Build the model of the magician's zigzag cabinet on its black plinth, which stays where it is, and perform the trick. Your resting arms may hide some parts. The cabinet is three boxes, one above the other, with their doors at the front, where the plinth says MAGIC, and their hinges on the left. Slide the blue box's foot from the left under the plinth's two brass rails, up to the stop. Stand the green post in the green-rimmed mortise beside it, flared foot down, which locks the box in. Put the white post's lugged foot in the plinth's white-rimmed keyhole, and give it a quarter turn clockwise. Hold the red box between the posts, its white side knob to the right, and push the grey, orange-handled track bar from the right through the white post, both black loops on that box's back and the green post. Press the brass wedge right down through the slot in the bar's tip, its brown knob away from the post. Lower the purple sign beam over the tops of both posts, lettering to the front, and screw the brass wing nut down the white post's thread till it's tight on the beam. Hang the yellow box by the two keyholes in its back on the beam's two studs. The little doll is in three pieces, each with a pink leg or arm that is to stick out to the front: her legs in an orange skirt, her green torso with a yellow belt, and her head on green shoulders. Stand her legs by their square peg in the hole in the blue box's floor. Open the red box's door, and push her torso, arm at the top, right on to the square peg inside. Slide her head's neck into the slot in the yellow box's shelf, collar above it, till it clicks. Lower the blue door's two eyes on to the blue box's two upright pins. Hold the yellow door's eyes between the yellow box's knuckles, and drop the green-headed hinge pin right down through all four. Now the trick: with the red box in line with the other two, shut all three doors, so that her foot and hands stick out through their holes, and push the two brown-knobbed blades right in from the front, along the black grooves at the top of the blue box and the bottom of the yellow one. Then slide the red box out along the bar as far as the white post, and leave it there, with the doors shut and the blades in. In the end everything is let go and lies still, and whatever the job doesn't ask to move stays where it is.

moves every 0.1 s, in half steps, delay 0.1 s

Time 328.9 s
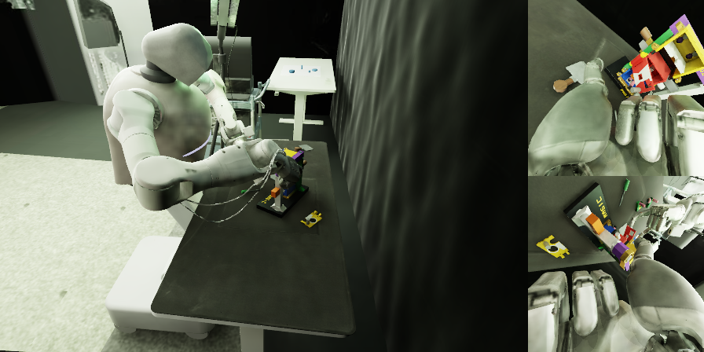C532 R515652496481580557405471509094e432610419 L504673559597522490486517402092e429611647

L497502519
L499500518
L499500518
L500500520
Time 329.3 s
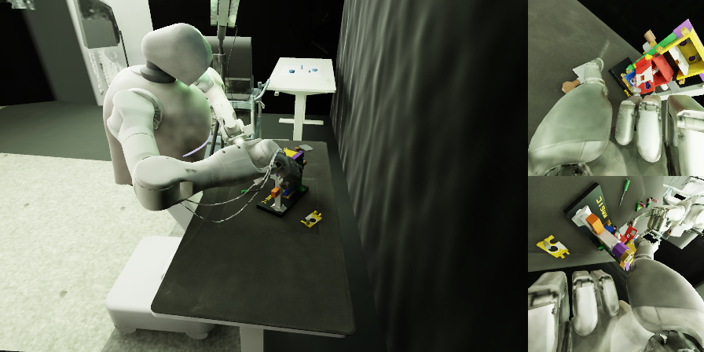C532 R515652496481580557405471509094e432610419 L503674563597522490486517402092e427609649

L500500520
L502502519
L502502519
L502500519
